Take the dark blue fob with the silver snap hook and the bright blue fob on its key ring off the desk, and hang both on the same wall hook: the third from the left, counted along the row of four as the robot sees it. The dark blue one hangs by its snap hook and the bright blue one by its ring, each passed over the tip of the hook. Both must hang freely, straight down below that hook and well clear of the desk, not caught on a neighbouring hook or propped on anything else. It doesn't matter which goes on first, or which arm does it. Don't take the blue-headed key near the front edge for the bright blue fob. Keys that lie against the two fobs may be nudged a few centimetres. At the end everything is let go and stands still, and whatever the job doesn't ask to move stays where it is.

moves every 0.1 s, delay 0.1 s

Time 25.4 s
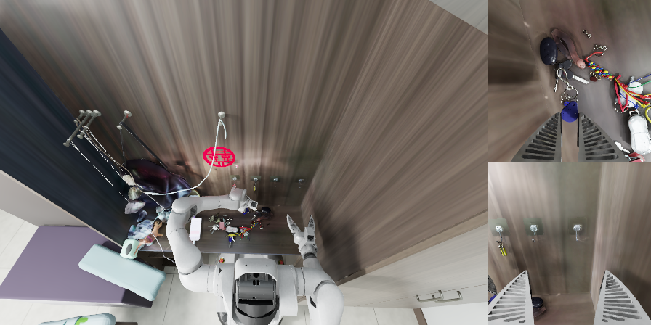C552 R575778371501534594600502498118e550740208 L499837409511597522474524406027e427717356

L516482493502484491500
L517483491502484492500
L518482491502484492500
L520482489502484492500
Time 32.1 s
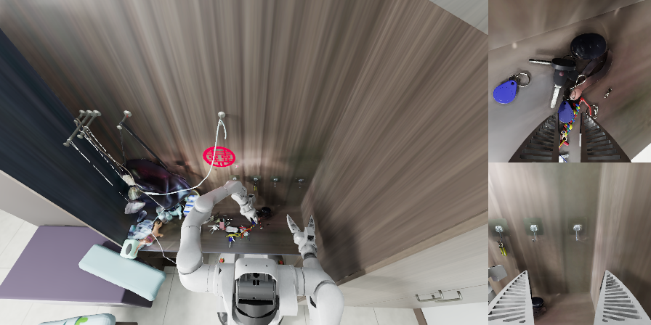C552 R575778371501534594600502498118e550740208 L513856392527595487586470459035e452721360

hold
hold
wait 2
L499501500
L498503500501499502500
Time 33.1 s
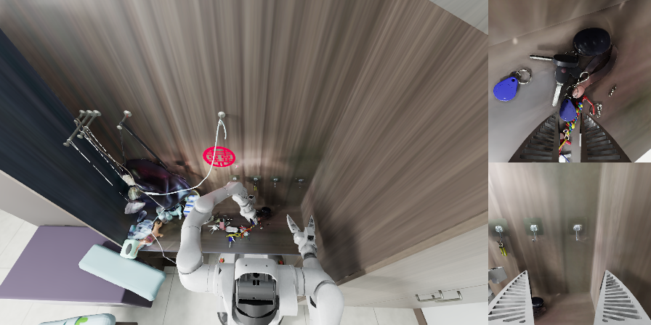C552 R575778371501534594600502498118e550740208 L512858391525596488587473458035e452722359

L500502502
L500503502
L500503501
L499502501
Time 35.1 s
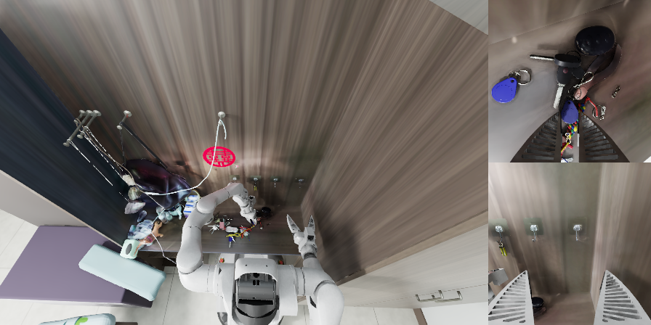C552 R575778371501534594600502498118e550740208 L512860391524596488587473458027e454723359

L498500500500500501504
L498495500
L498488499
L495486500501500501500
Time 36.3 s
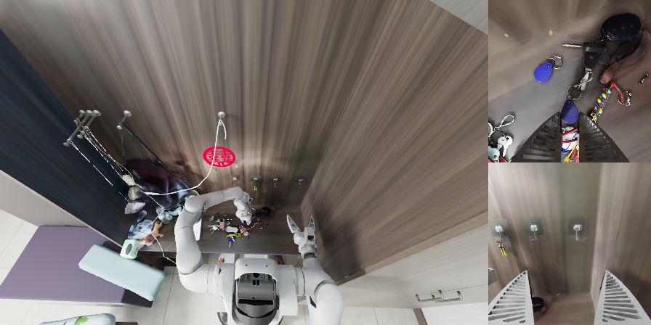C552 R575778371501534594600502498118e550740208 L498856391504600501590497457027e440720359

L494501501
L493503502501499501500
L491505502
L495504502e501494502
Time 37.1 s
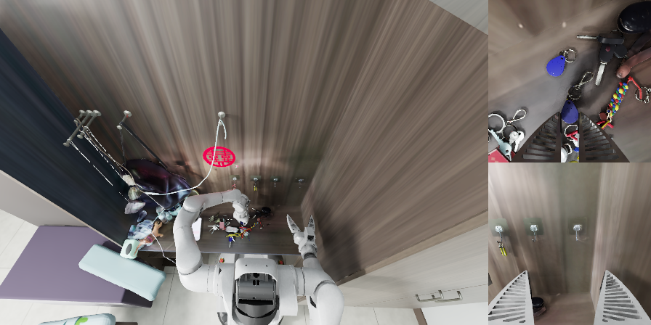C552 R575778371501534594600502498118e550740208 L492859390500600503590501457027e439719359

L496504503
L497503502
L499502501
hold
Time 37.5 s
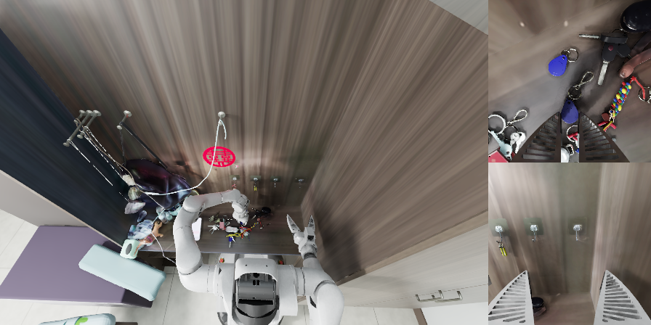C552 R575778371501534594600502498118e550740208 L491860391501600503590501457027e439719359

hold
hold
hold
hold
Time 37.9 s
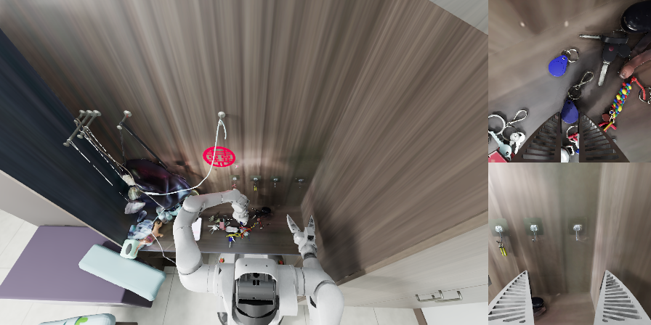C552 R575778371501534594600502498118e550740208 L491860391501600504590501457027e439719359

L500502501500500501500
L500503501498500501500
L501503500497501501500
L501503497497501502500
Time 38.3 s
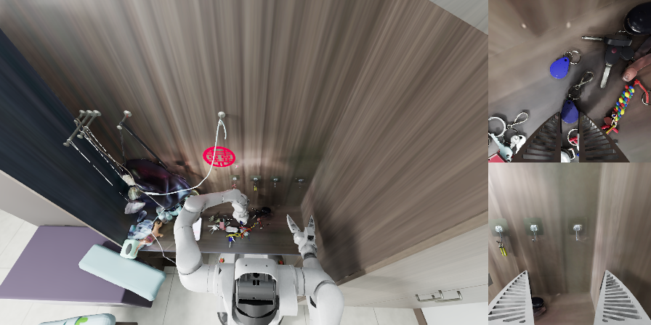C552 R575778371501534594600502498118e550740208 L491861392500600503591501458027e441719359

L501502497498501501514
L501502496499500500508
L500501497499500500505
L501501499
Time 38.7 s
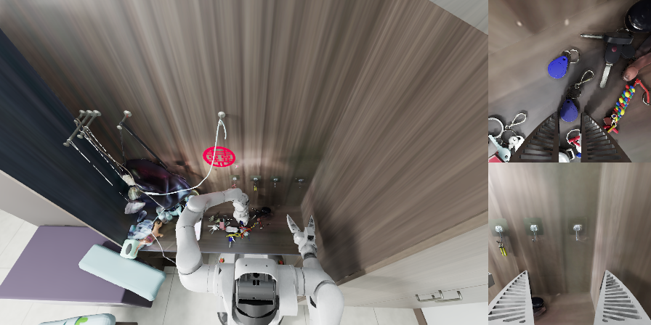C552 R575778371501534594600502498118e550740208 L492861392499600501590501457036e444720359

L501501500
L500500500
hold
L500499500
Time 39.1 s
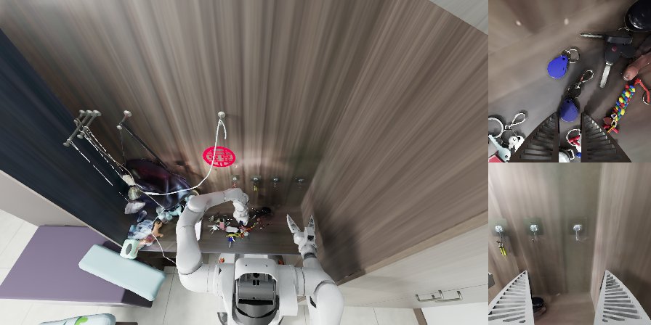C552 R575778371501534594600502498118e550740208 L492861392499600501590501457036e444720360

L500498500
L500497499
L500497500
L501497501
L501497501
L501497501
L501497503
L501497504499500501500
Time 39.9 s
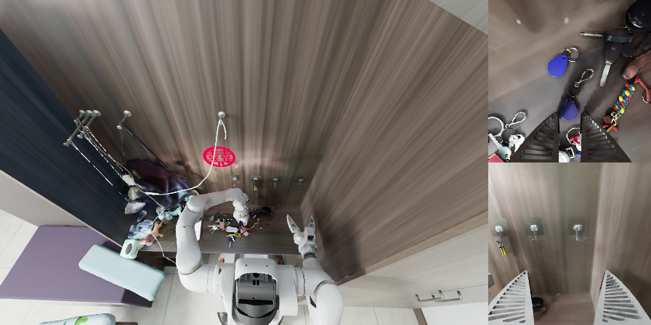C552 R575778371501534594600502498118e550740208 L491861391499600500590501457036e444720360

L502497505
L504498503
L502499501
hold
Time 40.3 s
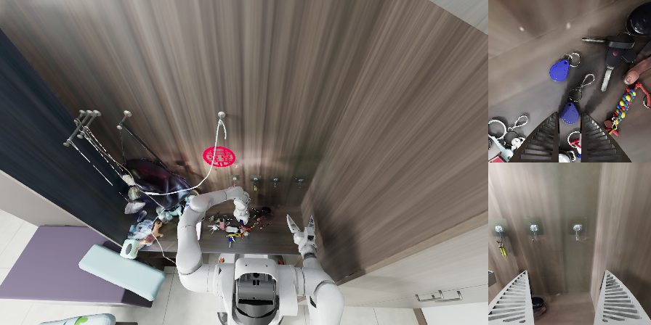C552 R575778371501534594600502498118e550740208 L492861393498600500591502458036e447719360

L500500499
hold
hold
L500501500
hold
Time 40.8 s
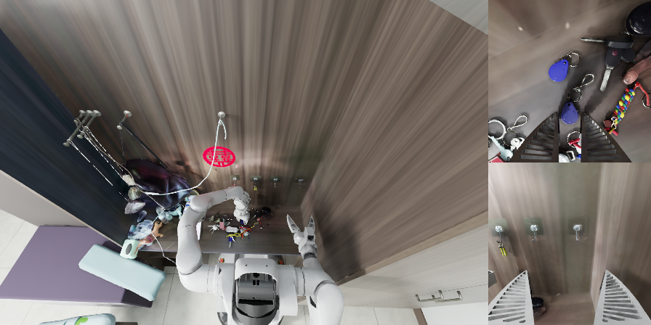C552 R575778371501534594600502498118e550740208 L492861393498600500590502457036e447719360

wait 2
L500502499
L500502499
L500502499
hold
L500502500
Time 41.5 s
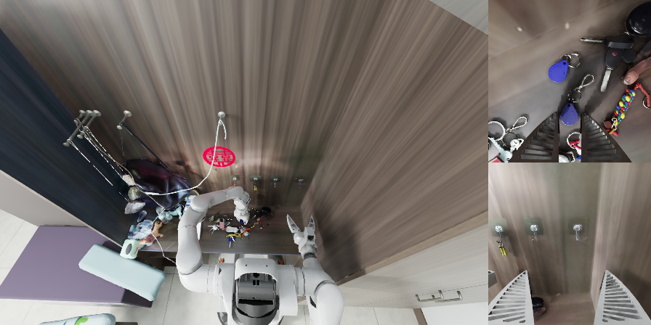C552 R575778371501534594600502498118e550740208 L492861393498600500590502457036e447720360

L500502500500500500476
L500501499500500500476
L500501500500500500485
L500501500500500500485
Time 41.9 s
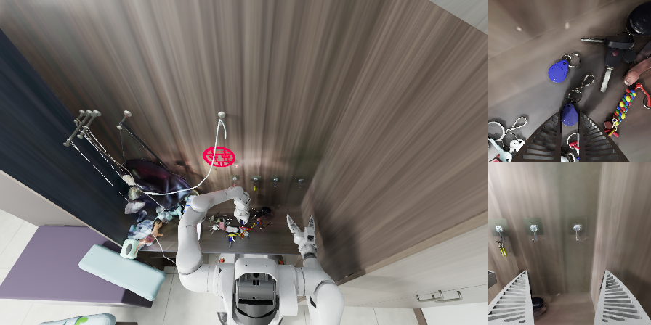C552 R575778371501534594600502498118e550740208 L492861393498600500590502457028e448720360

L500501500500500500485
L500500500
hold
L500499500
L500498500
L500497501
L500498501
L500498501
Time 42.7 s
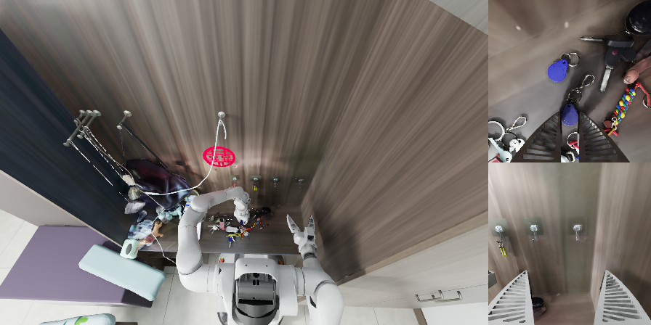C552 R575778371501534594600502498118e550740208 L492861393498600499590502457028e447720360

L500498501500500500514
L501498502500500500505
L501499501
L501500501
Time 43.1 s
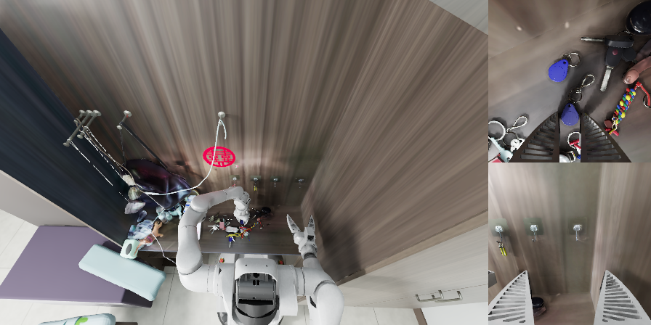C552 R575778371501534594600502498118e550740208 L492861393498600499590502457033e448720360

hold
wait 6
L500501500
L500502500
L499502500
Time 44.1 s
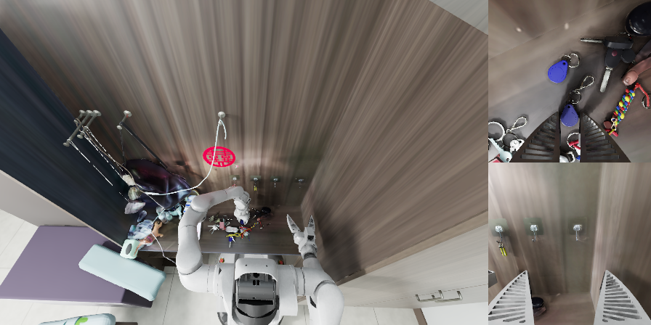C552 R575778371501534594600502498118e550740208 L492861393498600499590501457032e448720360

L499502499
L499502499
L499502499
L499502499
L499502499
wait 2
L499501499500500500480
L499501499500500500480
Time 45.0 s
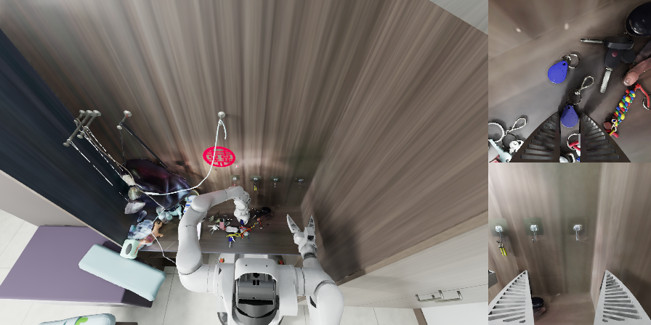C552 R575778371501534594600502498118e550740208 L492861394498600499590501457030e448720360

L499501500500500500485
L499501500500500500485
L499501500500500500485
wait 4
L499495500500500500506
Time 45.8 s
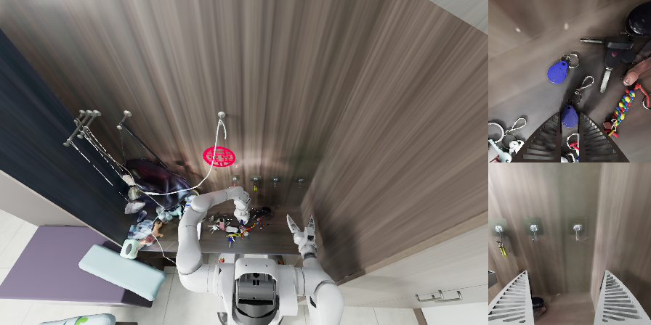C552 R575778371501534594600502498118e550740208 L492861393498600499590501457028e448720360

L499490500
L500481500
L501475502
L501482503
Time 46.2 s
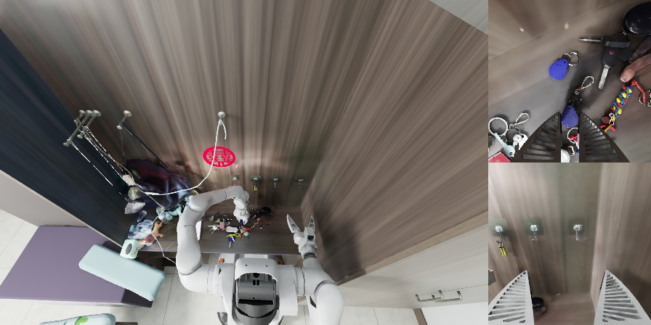C552 R575778371501534594600502498118e550740208 L492858393498600499590501457028e446718360

L500492503
L501497501
L501497501
L501497502
L501497502
L501498501
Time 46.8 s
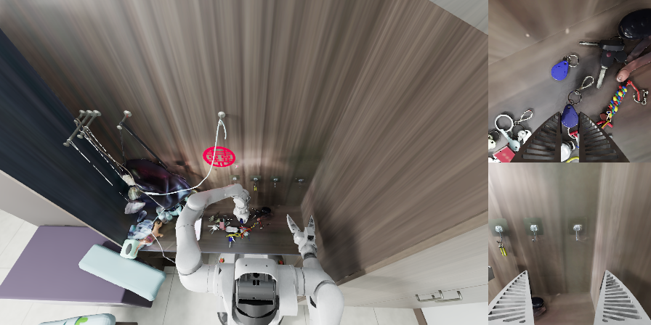C552 R575778371501534594600502498118e550740208 L492855393498600499590501457028e444716360

hold
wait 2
L508486502504499499500
L516472504508498498500
L526459509513496496500
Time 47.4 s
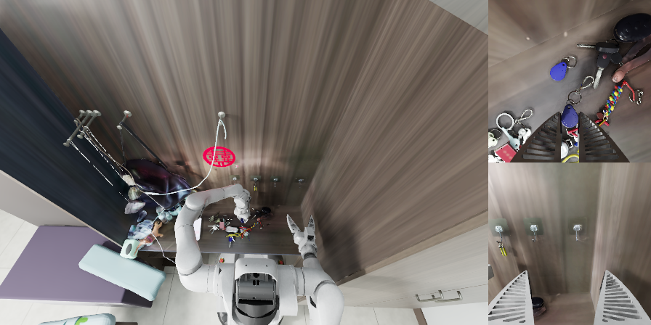C552 R575778371501534594600502498118e550740208 L494851393499600502590502457028e441714360

L530454511516496496500
L533452510517496495500e485474499
L533451509516496495500e496467501
L532447512517496495500
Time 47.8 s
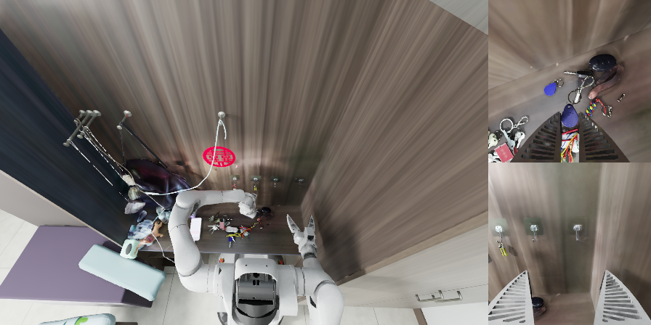C552 R575778371501534594600502498118e550740208 L506834396504597523593505462028e434706360

L533447513517496495500
L534446512517497495500e534442501
L535443514518497495500e543440497
L536444514517498495500
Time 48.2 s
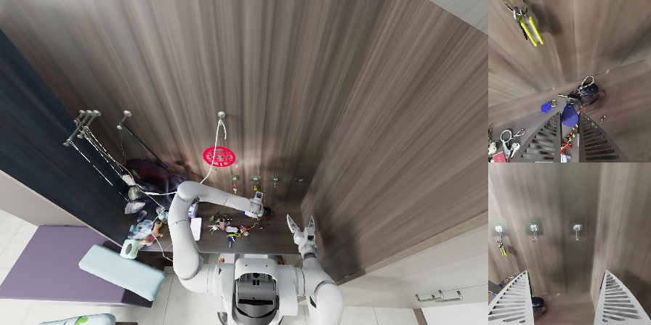C552 R575778371501534594600502498118e550740208 L517815399508590544595507469028e442688360

L534450511516498496500
L525461508513498497500e545462487
L523464507512498497500
L519472506509499497500
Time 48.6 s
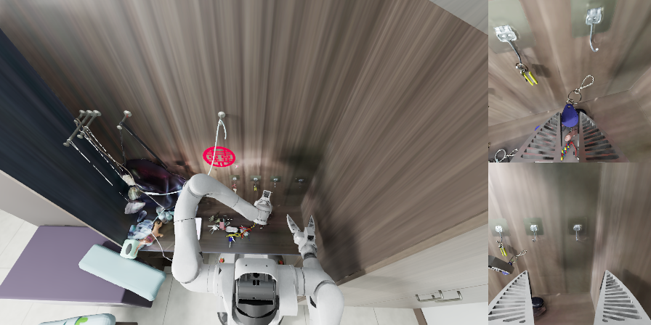C552 R575778371501534594600502498118e550740208 L529798402510579560596507474028e458672356

L513481503506499498500
L507490502503499499500e516488492
L502496502e511492495
L502498502
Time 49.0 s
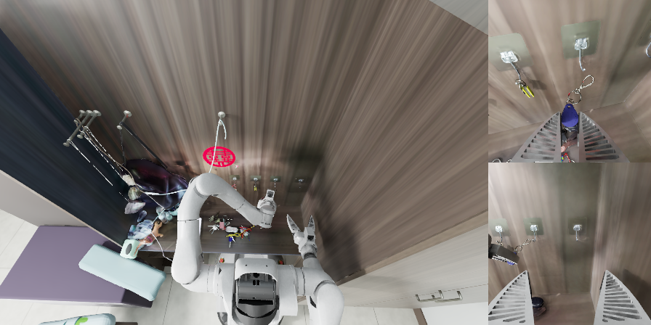C552 R575778371501534594600502498118e550740208 L533791403511575566597507476028e465667353

hold
hold
hold
hold
hold
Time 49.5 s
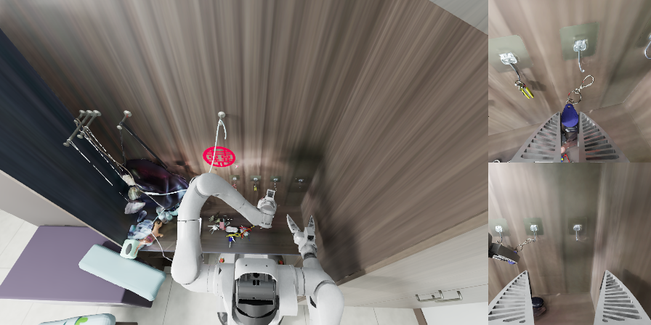C552 R575778371501534594600502498118e550740208 L533791403511574566597506476028e466666352

hold
L500500508
L501500515
L501502516e509492494
L500503514e514491492
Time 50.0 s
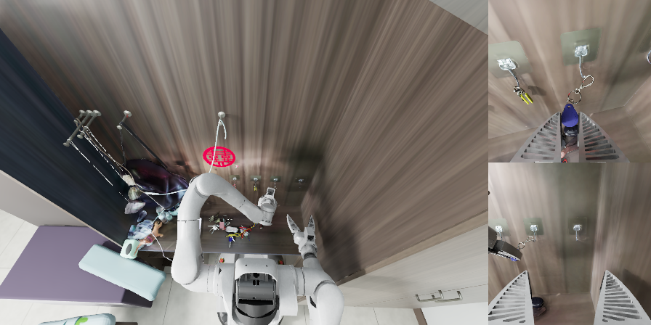C552 R575778371501534594600502498118e550740208 L533792407511575566597506477028e467666352

L502502512
L501505509
L500507503
L501508501e510499496
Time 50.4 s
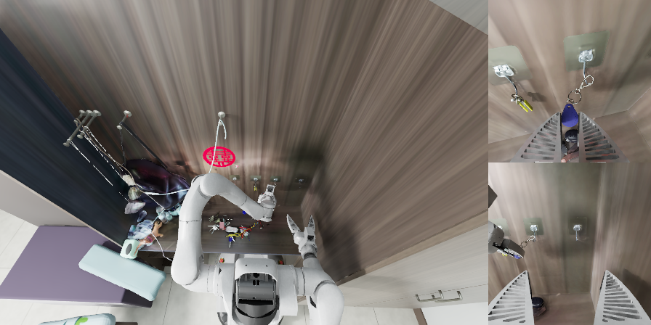C552 R575778371501534594600502498118e550740208 L534792412511574567597506477028e470664351

L501508501e511498496
L502503504
L501502503
L500504502
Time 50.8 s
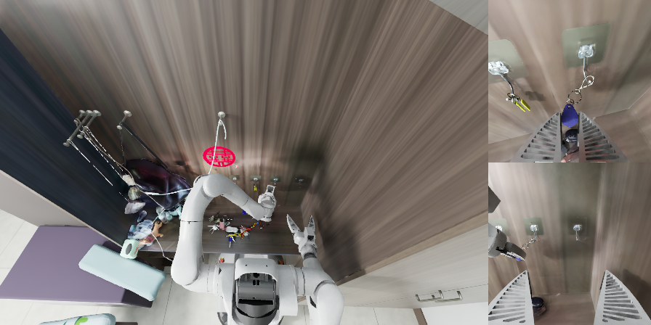C552 R575778371501534594600502498118e550740208 L534795412512574566597506476028e472664350

L500506502
L500507502
L500505501
L501503499
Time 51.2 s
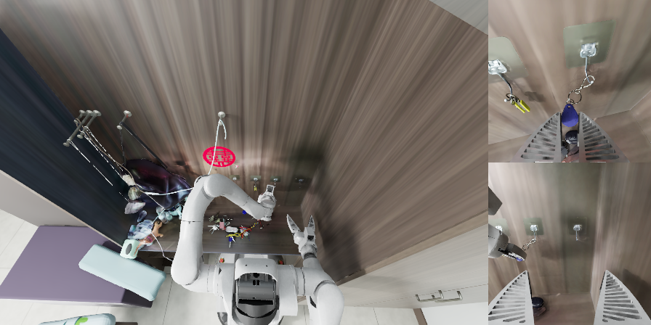C552 R575778371501534594600502498118e550740208 L534796414511574566597506477028e473665350

L502502499
L501502499
L501502499
L501502498
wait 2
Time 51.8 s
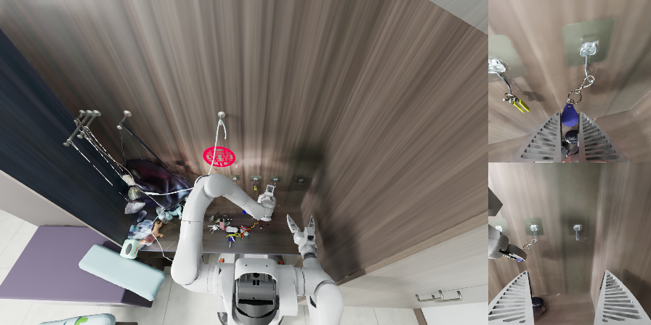C552 R575778371501534594600502498118e550740208 L534797414511574566597506476028e473666350

hold
L501501499
L501503499
L501502500500501500519
L500501500500500500519
L500500500500500500513
hold
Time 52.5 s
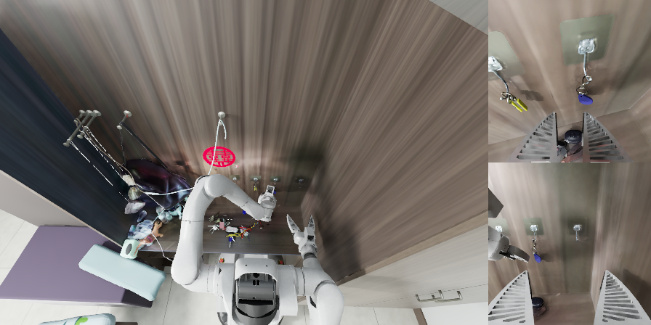C552 R575778371501534594600502498118e550740208 L534797413512574566597506476044e473666351

L494502486498502502492
L489503472495504503495
L490501477496504503492
L489511484494505503495
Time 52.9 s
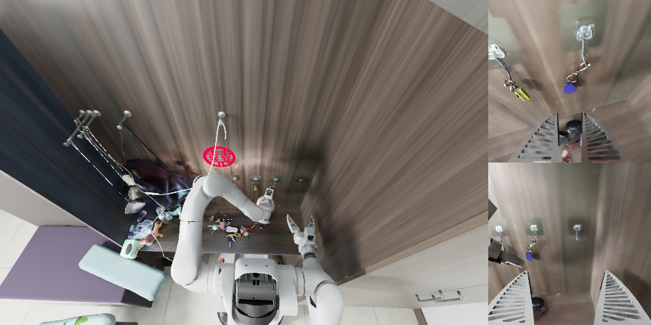C552 R575778371501534594600502498118e550740208 L532799407512577563596508472037e471665350

L487523484492507504500
L485524486492506504500
L487524487493506504500
L486528488492507504500
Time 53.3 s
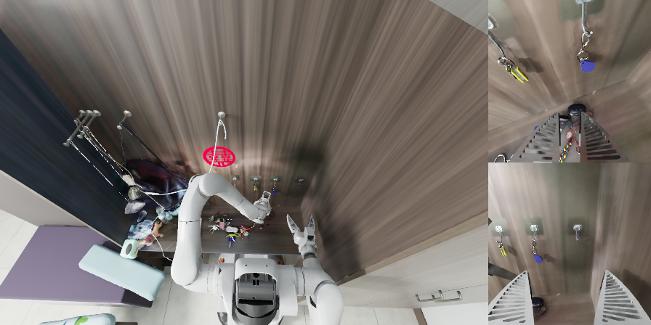C552 R575778371501534594600502498118e550740208 L527806401513583554592509463033e468665351

L486529488492507504500e489512508
L485529488492507504500e488514509
L484532486491507504500
L485530487491506504500
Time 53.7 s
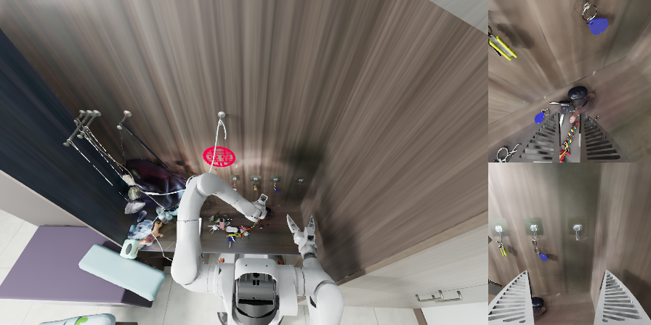C552 R575778371501534594600502498118e550740208 L521818396513589543587510453033e465669354

L486530488491507505500
L485531487491508505500
L485530487492507504500e498518507
L485530487492507504500e497520507
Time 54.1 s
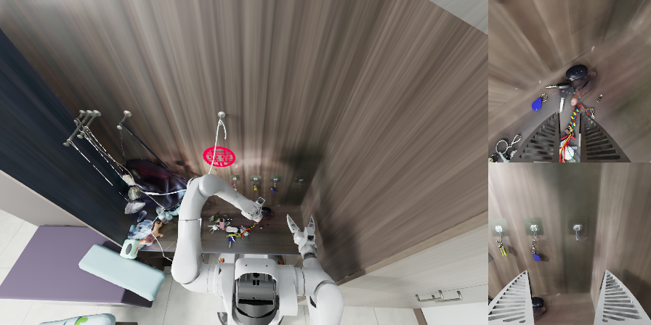C552 R575778371501534594600502498118e550740208 L515830391511594531582509443033e466674356

L484532486491507505500
L485530487492506505500
L490530489491507505500
L493529492491508504500
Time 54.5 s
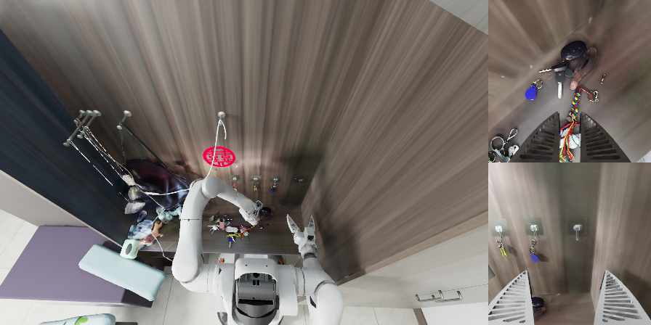C552 R575778371501534594600502498118e550740208 L510841387507598519575507434033e467682358

L494525494492507504500e510525503
L496516495495504503500
L499513496496503502500
L501513498496504502500
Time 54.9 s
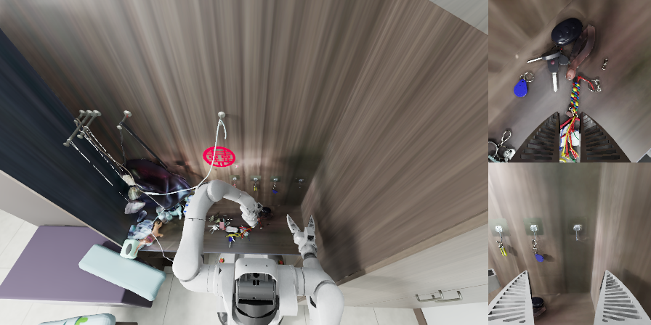C552 R575778371501534594600502498118e550740208 L507850385504599510569505428033e471690358

L500513499496503503500
L499511498496503502500
L499508498497502501500
L498507499498502502500
